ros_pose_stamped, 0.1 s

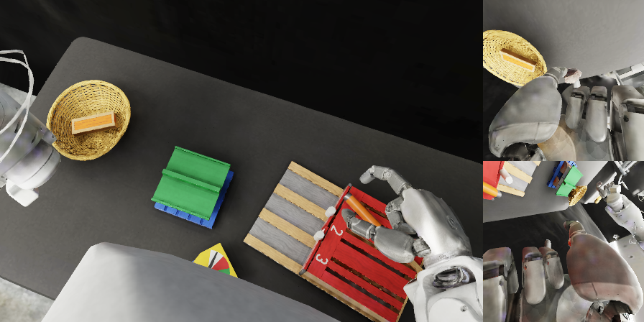R 417 -127 240, 17 72 -67, -98 22 -1, 50, tips -49 -67 197, -47 -128 196, -21 -78 98, -2 -81 93, 17 -87 81. L 309 490 105, 0 0 -100, -32 95 1, 24, tips -44 83 194, -43 116 193, -19 78 100, 0 81 94, 19 84 83. Camera 197 -11 842, 34 12 -93, 34 -94 0
right_pose: {position: {x: 0.4172, y: -0.1268, z: 0.2396}, orientation: {x: -0.573, y: 0.712, z: 0.251, w: 0.318}}
right_gripper: {position: 0.0504}
right_thumb: {thumb_x: -0.0494, thumb_y: -0.0667, thumb_z: 0.1974}
right_index: {index_x: -0.0468, index_y: -0.1280, index_z: 0.1959}
right_middle: {middle_x: -0.0212, middle_y: -0.0784, middle_z: 0.0979}
right_ring: {ring_x: -0.0024, ring_y: -0.0812, ring_z: 0.0926}
right_little: {little_x: 0.0170, little_y: -0.0868, little_z: 0.0814}
left_pose: {position: {x: 0.3087, y: 0.4904, z: 0.1046}, orientation: {x: 0.160, y: -0.987, z: -0.002, w: 0.001}}
left_gripper: {position: 0.0242}
left_thumb: {thumb_x: -0.0437, thumb_y: 0.0829, thumb_z: 0.1940}
left_index: {index_x: -0.0428, index_y: 0.1158, index_z: 0.1932}
left_middle: {middle_x: -0.0188, middle_y: 0.0783, middle_z: 0.1003}
left_ring: {ring_x: -0.0003, ring_y: 0.0815, ring_z: 0.0939}
left_little: {little_x: 0.0193, little_y: 0.0841, little_z: 0.0827}

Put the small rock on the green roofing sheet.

right_pose: {position: {x: 0.4171, y: -0.1269, z: 0.2397}, orientation: {x: -0.573, y: 0.713, z: 0.251, w: 0.318}}
right_gripper: {position: 0.0532}
right_thumb: {thumb_x: -0.0492, thumb_y: -0.0675, thumb_z: 0.1973}
left_pose: {position: {x: 0.3206, y: 0.4890, z: 0.1047}, orientation: {x: 0.130, y: -0.991, z: -0.001, w: -0.008}}
left_gripper: {position: 0.0066}
left_index: {index_x: -0.0427, index_y: 0.1157, index_z: 0.1932}
